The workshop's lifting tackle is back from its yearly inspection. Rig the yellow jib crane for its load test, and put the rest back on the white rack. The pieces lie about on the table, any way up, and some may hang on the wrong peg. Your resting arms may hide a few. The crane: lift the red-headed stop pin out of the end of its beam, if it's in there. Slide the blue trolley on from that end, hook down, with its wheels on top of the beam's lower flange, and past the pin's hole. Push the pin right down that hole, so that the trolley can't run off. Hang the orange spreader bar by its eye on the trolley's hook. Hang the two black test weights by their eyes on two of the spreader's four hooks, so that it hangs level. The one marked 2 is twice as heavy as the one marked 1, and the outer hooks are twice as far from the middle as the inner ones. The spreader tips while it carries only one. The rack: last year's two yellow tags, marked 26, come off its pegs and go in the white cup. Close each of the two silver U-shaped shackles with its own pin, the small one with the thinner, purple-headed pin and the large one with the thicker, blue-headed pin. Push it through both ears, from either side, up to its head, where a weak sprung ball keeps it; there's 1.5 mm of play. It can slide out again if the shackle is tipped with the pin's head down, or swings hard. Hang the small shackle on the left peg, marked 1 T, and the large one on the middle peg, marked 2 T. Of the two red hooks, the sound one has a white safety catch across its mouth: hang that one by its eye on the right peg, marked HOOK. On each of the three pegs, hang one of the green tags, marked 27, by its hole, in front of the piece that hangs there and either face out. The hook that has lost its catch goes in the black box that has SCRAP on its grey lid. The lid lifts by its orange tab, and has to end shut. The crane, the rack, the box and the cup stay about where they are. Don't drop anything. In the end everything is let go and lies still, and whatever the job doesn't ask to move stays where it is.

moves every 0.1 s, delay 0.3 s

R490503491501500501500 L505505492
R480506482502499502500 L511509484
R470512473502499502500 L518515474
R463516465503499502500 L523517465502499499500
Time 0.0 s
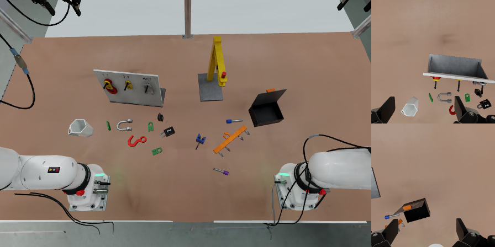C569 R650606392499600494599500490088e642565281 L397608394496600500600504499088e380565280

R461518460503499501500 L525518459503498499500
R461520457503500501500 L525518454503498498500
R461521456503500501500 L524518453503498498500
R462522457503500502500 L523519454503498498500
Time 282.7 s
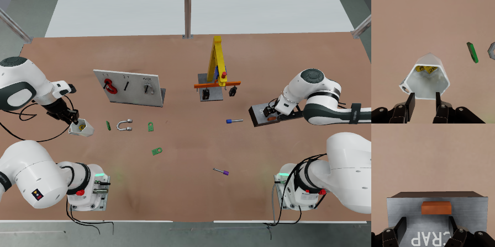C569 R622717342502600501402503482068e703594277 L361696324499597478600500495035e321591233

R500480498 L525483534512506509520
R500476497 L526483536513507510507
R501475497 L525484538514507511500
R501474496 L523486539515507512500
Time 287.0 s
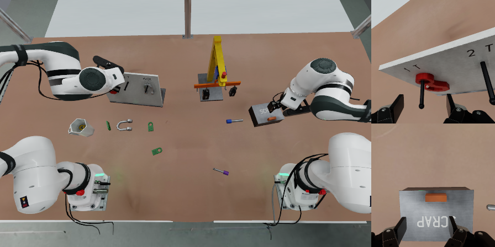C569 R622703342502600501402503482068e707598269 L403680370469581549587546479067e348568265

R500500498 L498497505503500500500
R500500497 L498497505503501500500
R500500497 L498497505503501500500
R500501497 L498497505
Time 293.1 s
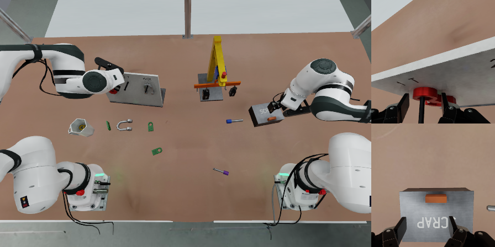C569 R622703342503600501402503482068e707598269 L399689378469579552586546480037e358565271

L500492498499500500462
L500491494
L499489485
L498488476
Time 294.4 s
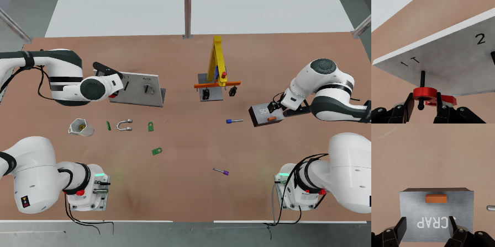C569 R622703342503600501402503482068e707598269 L399686370469579553585548480037e349568265

L493493478
L493493478
L493493478
L494493480
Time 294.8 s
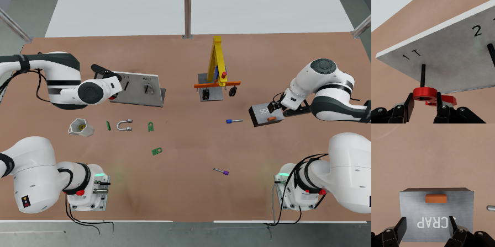C569 R622703342503600501402503482068e707598269 L398685366469578554585548480037e345569263

L494494483498499498490
L495494484498499498490
L494495485498499498490
L494495486
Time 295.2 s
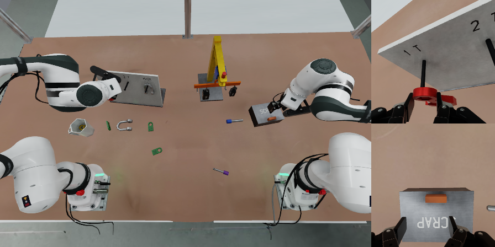C569 R622703342503600501402503482068e707598269 L398684364469578554586548480037e343570261

L494495486
L495495486
L495495486
L495495486
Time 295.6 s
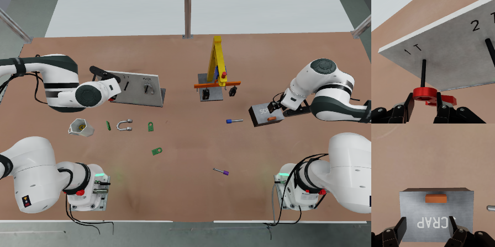C569 R622703342503600501402503482068e707598269 L398684364469578554586547480037e342570261

L495495486
L495495486
L496495488
L498495492
L499495496
L501496498
L501496500
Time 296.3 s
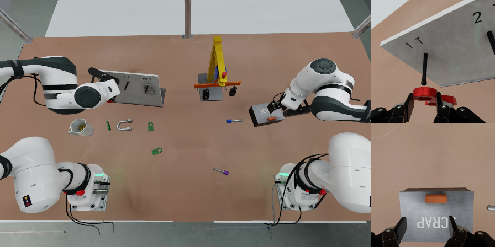C569 R622703342503600501402503482068e707598269 L397684361469579553586547480037e341571259

L502496500
L502496501
L502496501
L502496501
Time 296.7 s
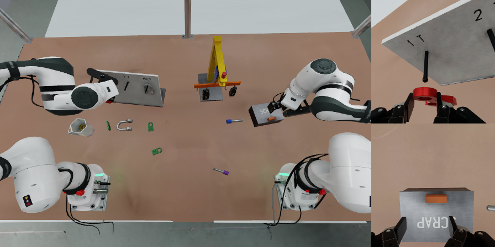C569 R622703342503600501402503482068e707598269 L396684360469580552586546480037e339572257

L502496501
L502496501
L501496501
L501497502
L500498502
L500499502
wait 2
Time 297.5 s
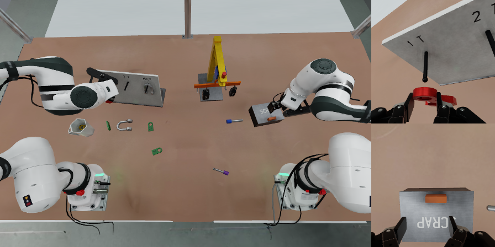C569 R622703342503600501402503482068e707598269 L397683360470580552586546480037e338572257

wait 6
L507495498
L513492494500499501490
L527488490
L539485488500501502490
L537487491
L540490493
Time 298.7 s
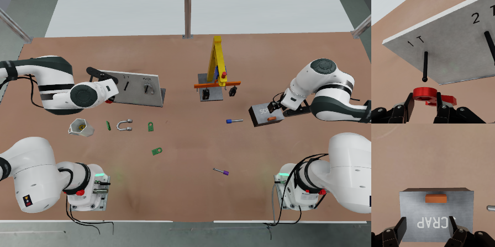C569 R622703342503600501402503482068e707598269 L399682359469580551587546480037e339572257

L542493495500500503490
L536497498500499503490
L536501501502498505490
L533505503503498505490
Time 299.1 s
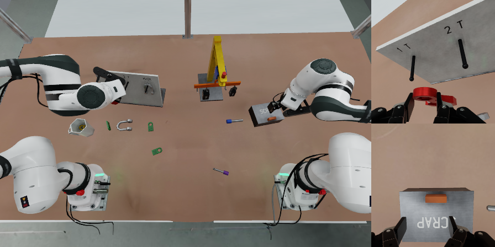C569 R622703342503600501402503482068e707598269 L410677355472581551587545477037e341571260

L526507503503497505490
L523511504504498505490
L520514504504498505490
L516514504504498504490
